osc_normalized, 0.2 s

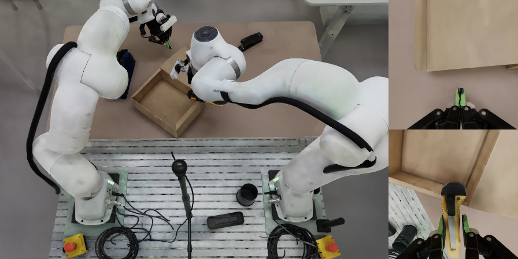R 285 -51 140, -5 1 -100, 95 -31 -5, 30. L 576 103 80, -31 -36 -88, -76 65 0, 0. Camera -289 -28 1174, 39 1 -92, -1 -100 -2

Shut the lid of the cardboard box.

[0.035, 0.330, -0.001, -0.009, -0.030, 0.004, 0.99, 0.000, 0.000, 0.000, 0.000, 0.000, 0.000, 1.00]
